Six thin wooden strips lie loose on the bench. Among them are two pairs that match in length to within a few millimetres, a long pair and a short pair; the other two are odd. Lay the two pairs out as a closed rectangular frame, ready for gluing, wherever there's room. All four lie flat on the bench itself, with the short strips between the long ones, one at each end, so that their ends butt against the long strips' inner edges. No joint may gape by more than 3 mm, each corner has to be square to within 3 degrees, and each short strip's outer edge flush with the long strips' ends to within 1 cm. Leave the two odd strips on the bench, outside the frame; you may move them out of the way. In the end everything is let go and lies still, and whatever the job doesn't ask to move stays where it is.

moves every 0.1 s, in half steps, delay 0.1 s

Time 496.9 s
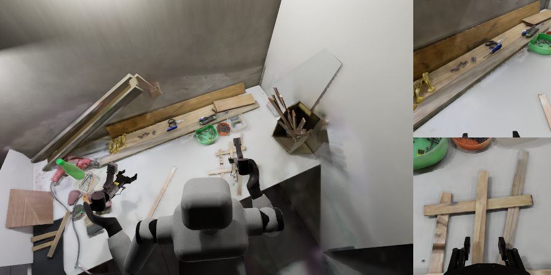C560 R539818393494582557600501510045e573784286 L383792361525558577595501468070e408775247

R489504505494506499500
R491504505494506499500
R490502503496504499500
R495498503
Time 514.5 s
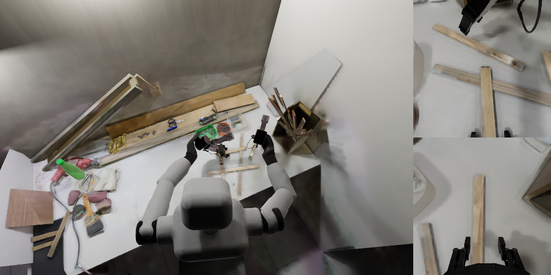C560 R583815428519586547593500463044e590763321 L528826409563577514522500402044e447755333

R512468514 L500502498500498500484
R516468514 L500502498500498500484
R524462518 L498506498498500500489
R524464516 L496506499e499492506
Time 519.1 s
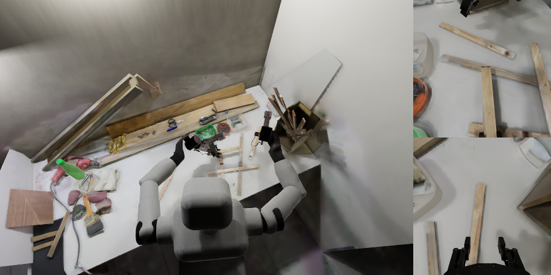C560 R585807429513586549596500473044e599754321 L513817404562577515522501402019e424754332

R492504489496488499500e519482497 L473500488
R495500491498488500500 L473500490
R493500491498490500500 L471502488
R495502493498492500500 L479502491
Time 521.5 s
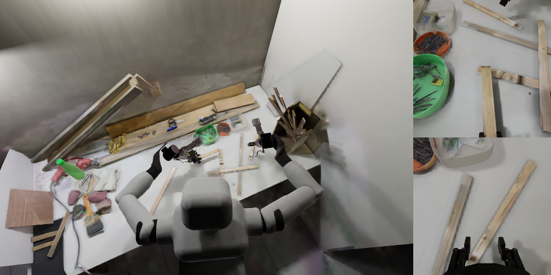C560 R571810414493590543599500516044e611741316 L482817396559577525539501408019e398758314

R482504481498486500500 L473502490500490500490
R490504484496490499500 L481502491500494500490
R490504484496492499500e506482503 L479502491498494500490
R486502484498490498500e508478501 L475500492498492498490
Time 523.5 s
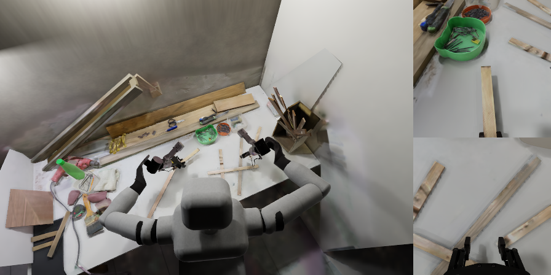C560 R555813397480594529583500555044e614732316 L454817389548576543566501425019e384758292

R488502488500492498500 L481502491498494500490
R484504484498488500500 L477500493500492500490
R480504481496486499500 L469502492500490500490e496506471
R484502484498486498500 L471502488498490500490e498506471
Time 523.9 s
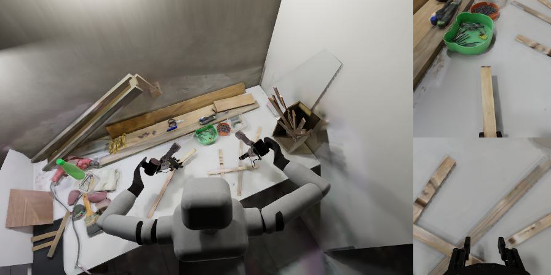C560 R553813394479594527580500560044e614731316 L450817388546576545569501428019e383757288

R482502483498486498500e499484508 L475502488498490500490
R482504481498486500500e499482510 L475500490500490500490
R484502484498486498500 L473502490500488500490
R486502484498486498500 L471502490500488500490
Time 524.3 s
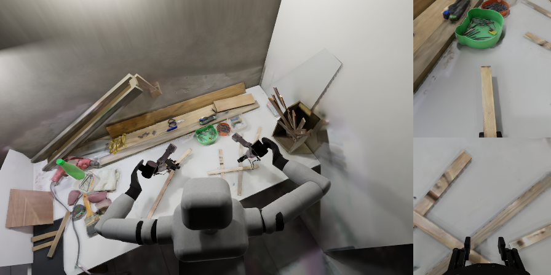C560 R550814391478595524573500568044e614729318 L444817386542576549575501434019e382757283

R484502484496484497500 L471502488498488500490
R486502488498488498500 L477502491498492500490
R486502488498488498500 L479502491500492500490
R484504484498484498500 L475502492500488500490
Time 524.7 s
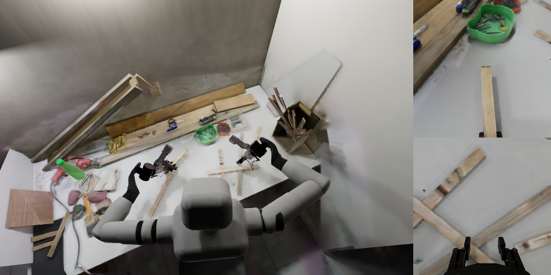C560 R547815388477595520566500575044e613728319 L439817385539577552580500440019e381757279

R482504481496484497500 L471504490500488500490
R482504483496484497500e494482515 L471504490500488500490
R484504484498482498500e494480515 L471502490500486500490
R486502486498480498500 L473502490498486500490
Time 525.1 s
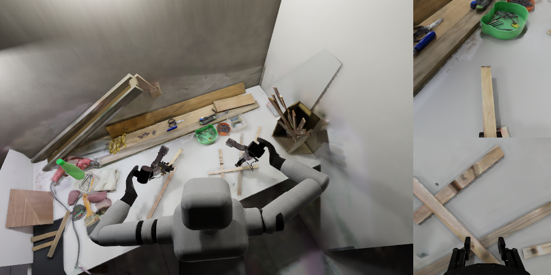C560 R545816385477596516558500581044e612726321 L434818384534576555585500447019e380756275

R484504484498480498500 L471504488498486500490
R486504488498484498500 L475504490500488500490
R488504486499482496500 L477504491500488500490
R486504486499478496500 L475502490500484500490
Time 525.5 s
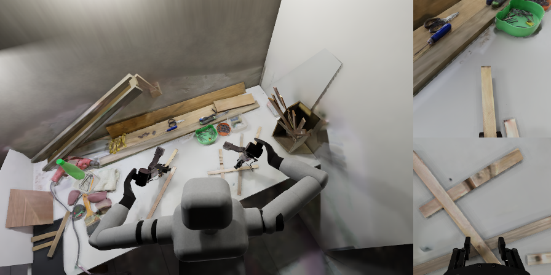C560 R542816382477597512546500589044e611724323 L427818382528576558590500456019e380756271

R484504486497476495500 L473504490500482500490e512516471
R489502490498486498500 L485504490498488500490e513516480
R491502493499484496500 L485506492498486498490
R492504489499476496500 L479504493500482498490
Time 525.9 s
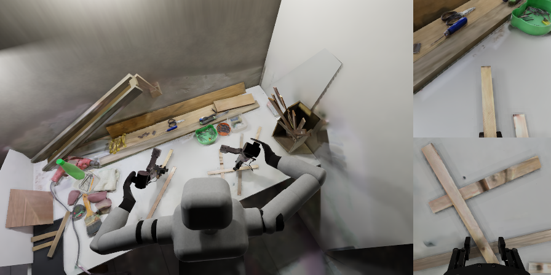C560 R540817380478597508534500594044e609723326 L423819381521577561594501466019e382758267

R489504490499474496500 L477506491500480500490
R493504493499476494500 L481508489498480500490
R493504493499476494500 L485508492498478498490
R495504493499478496500 L485508492500478498490
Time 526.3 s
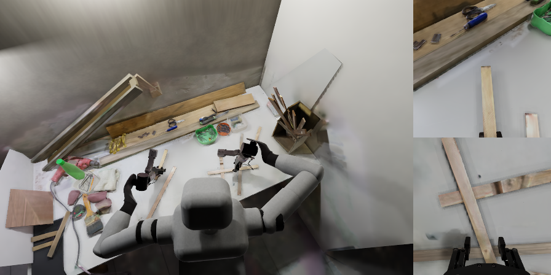C560 R538818378480598504518500598044e607721329 L418820380513577563598501479019e385761264

R497504495498486498500 L491504493500486498490
R498504498501484496500 L493506493500484498490
R498504498501476494500 L490508497500478500490
R496504497499476494500 L495510493498478498490
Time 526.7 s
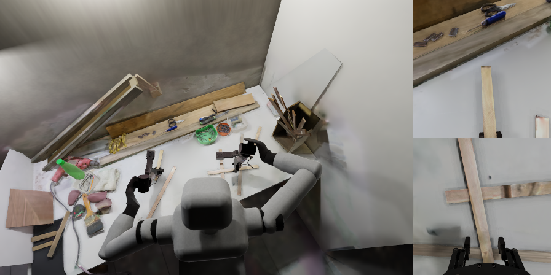C560 R538819377482598501504500600044e605719331 L415821379504576564600501493019e389766261

R498504500501486496500 L501506496500488498490
R500504500500490498500 L500506498500494498490
R500504498500490498500 L496508497500494500490
R500504500500490498500 L496512497500494500490e500500500
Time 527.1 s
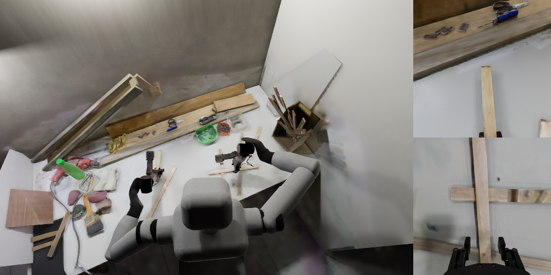C560 R537820377485599499493500600044e603718333 L414822378498577564600501502019e393769260

R500504498498490498500 L498510498500496498490e498498500
R500504500498494498500 L499512496
R500504500 L498512498
R500504500500498498500 L501512496
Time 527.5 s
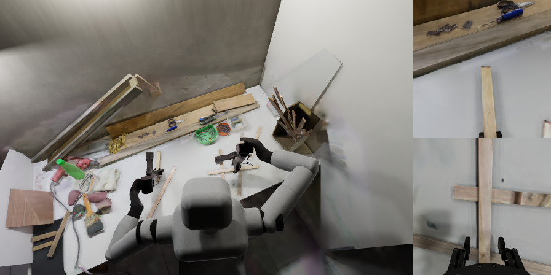C560 R537820377485599498488500599044e602718334 L413824378498576565600500504019e394770260

R500504498 L501512496
L500508498
L500510498
L502510498
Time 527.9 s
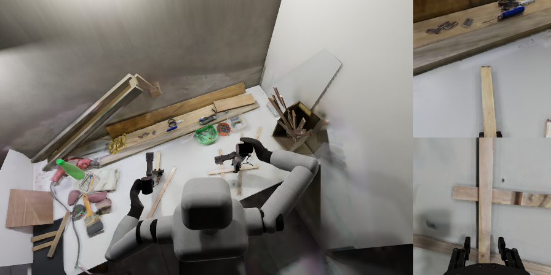C560 R537821377486599498488500599044e602718334 L413826378498576565600500504019e394770259

L502510498
L502510498
L502508498
L502504498
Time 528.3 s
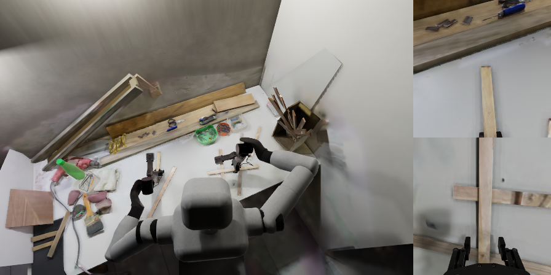C560 R537821377486599498488500599044e602718334 L413827378498576564600500504019e394770259

hold
hold
hold
R500512500500498500500 L502496500500500500514
R500524502 L502492500500500500510
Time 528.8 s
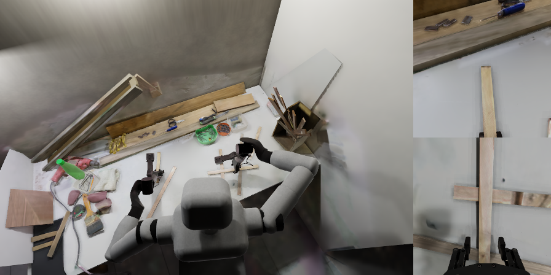C560 R537821377486599498487500599044e602718335 L413827378498576564600500503020e394770259

R500522502 L500480498498500500512
R500516500 L501472496498500500505
R500514500 L500466498
R502512502 L499474496
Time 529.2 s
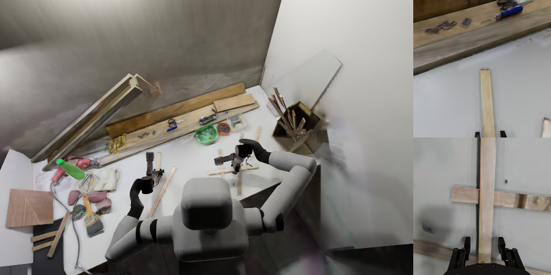C560 R537825377486599498487500599044e601720335 L414823378498577564600500503032e394769259

R502508502 L502480488496504501511
R502506502 L503482480492508501511
R500506502 L503480478494508501507e472474498
R500506502 L503480478494508501500e468468497
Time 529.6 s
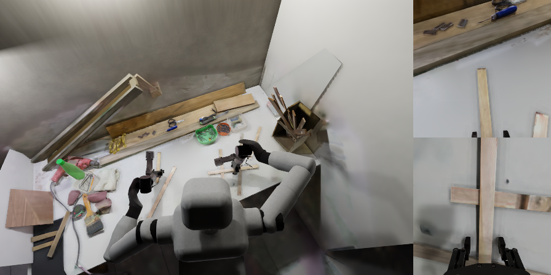C560 R537826377486599498487501599044e600721336 L415819375501579561600499500042e392768259

L500488484496504501500
R502502500502500500485 L501492482496504501500
R502502502502500500485 L506494475494506501500e474472496
R502502500500500500490 L506492473494508501500e468462497
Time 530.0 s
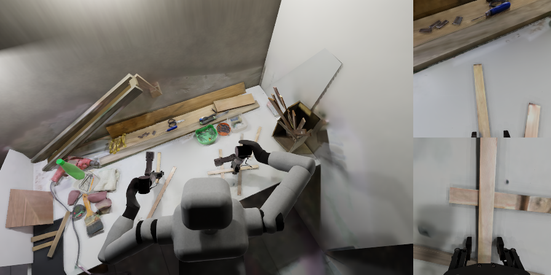C560 R537827377486599498486500599031e600721336 L416817370503582558600499495042e388763258

L504492474493508503500
R502502500500500500480 L506496473494506501500
R500502500500500500480 L506496471494506501500
R500502500500500500486 L506498469494506501500e470458498
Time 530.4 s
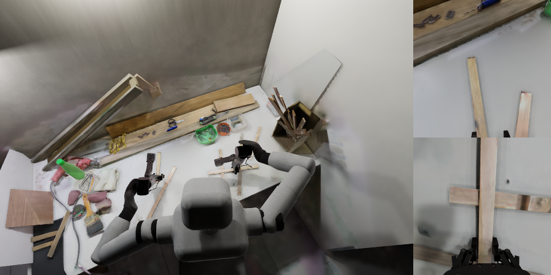C560 R537827377486599498486500599019e600721336 L418816365505584554600500491042e383757257

R500502500500500500491 L505498477496506501500e467454505
R500496500500500500491 L502502474493506505500
R500490500500500500491 L508502471492506503500
R500486500 L510500471494508501500e480464501
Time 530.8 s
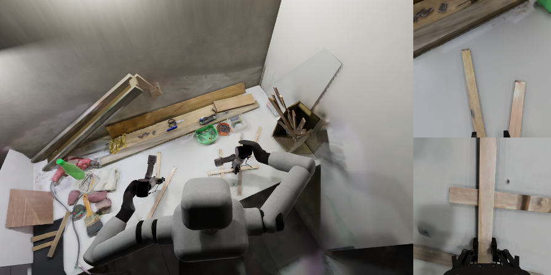C560 R537827376486599498486500599019e600721336 L420816360507586550599500487042e379751257

R499488504 L503498482496506501500e477460505
R506484503 L503500478496506501500
R514476500 L508502475494506501500
R518470501 L508500471494506501500
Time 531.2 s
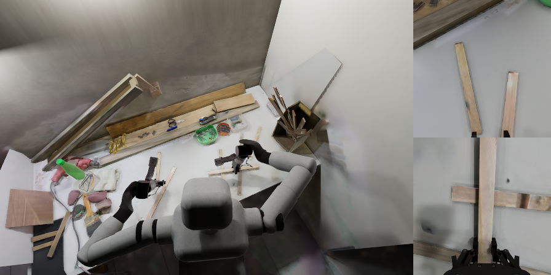C560 R538825376486599498486500599019e601720335 L421816356508588547599500483042e376746257

R516472500 L505500477493506503500e483464508
R514474502 L505502478493506503500e480462513
R514478500 L503500482493508503500
R514480502 L505500482496506501500
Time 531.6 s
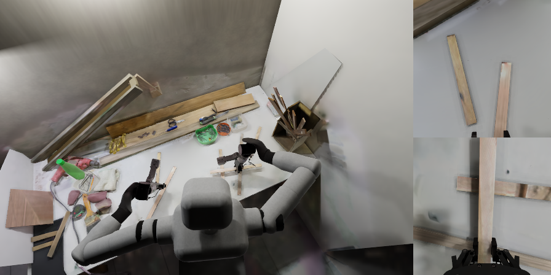C560 R541820376486599498486500599019e604717332 L422816351509590543598500478042e374741258

R508486501 L501500490
R504492503e507506493 L501502490496506501500
Re505508495 L502504488494508501500e488474516
L502504486493508503500e487472520
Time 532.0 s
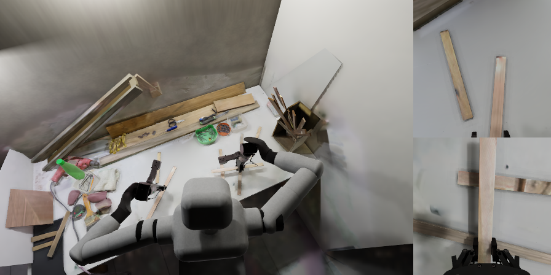C560 R543818376487599498486500599019e605717331 L423817349511591540597500475042e373739258

L502504486493508503500
L504502488493506503500
L503502490494506501500
L503502492496506501500e492482515
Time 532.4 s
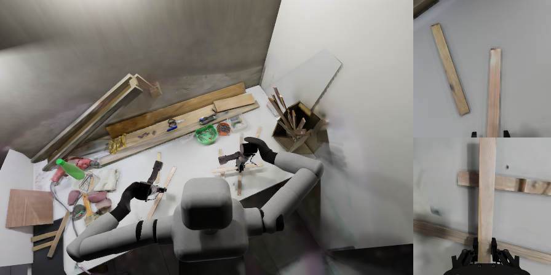C560 R543818376486599498486500599019e606717331 L423818346511593535596500471042e371735261

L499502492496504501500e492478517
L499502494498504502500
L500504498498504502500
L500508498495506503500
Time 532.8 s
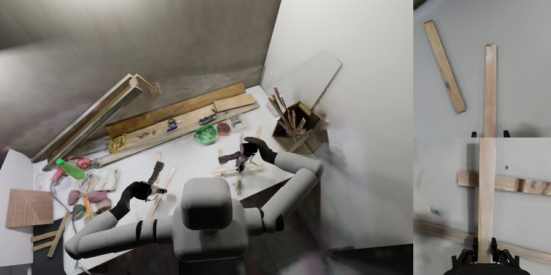C560 R543818376486599498486500599019e606717331 L424818344511594532595500468042e371733263

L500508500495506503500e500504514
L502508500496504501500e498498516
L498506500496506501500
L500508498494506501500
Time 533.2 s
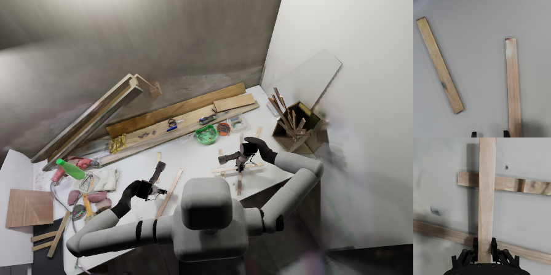C560 R543818376486599498486500599019e606717331 L424820344511595528593500463042e371735265

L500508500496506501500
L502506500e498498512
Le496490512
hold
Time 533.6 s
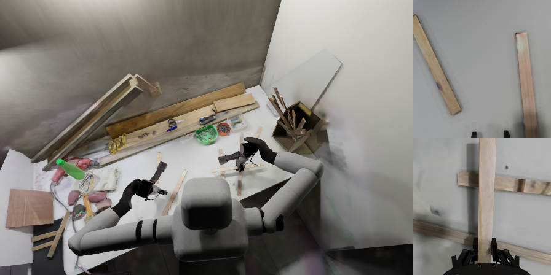C560 R543818376486599498486500599019e606717331 L424822343511596526592500461042e371736266

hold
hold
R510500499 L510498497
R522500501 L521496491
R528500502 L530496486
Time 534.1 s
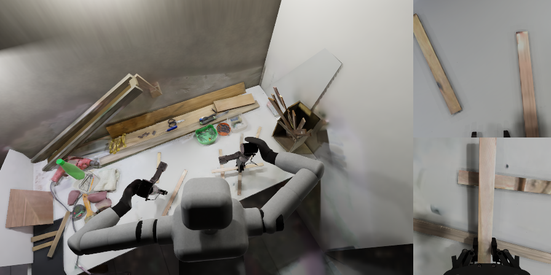C560 R544818376486599498486500599019e607717330 L426821343511596526592500461042e371736267

R530500504 L530496486
R528500504 L531500484e502510512
R528502504500498500490 L532500486e502508514
R526502502500496500490 L528498490
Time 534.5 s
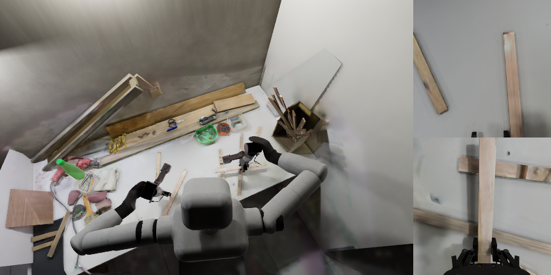C560 R549818377486599498485500599019e609716327 L431821340511596526592500461042e372739267

R526500502500496500490 L530498490
R526500502 L532500486
R522500503500498498490 L528500488498500500500e504510513
R526502504500492498490 L526506490e502508516
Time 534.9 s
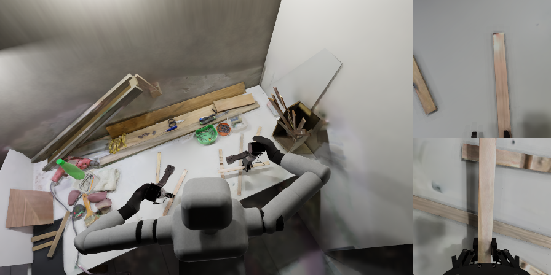C560 R553818377486599498483500599019e610716325 L436821338511596526592500461042e373742268

R528500504500488500490 L519508495
R534502503498488500490 L521512493
R532500503500488500490 L523514491
R534500505500488498490 L517514494
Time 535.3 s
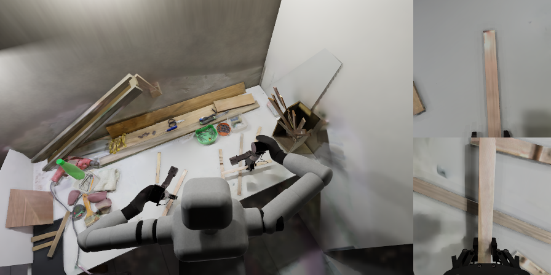C560 R559818377486599496473500596019e611715324 L440823336510596525592500461042e374744269

R534500503500486500490 L507516497
R532500504500486500490 L500516498e499496510
R530502502500490498490 L503514496e496494512
R528502504500488500490 L498510502
